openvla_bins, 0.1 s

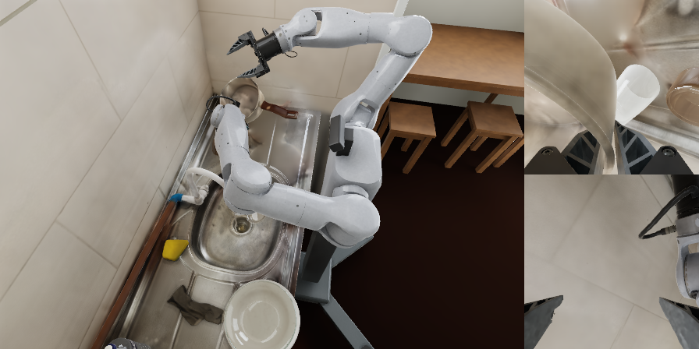R -88 -360 963, -89 43 11, 43 90 -7, 82. L -131 -231 1203, -6 -23 97, -41 89 18, 6. Camera 1024, 0 -58 -81

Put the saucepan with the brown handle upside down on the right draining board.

128 128 128 128 128 128 255 124 136 118 132 133 105 0
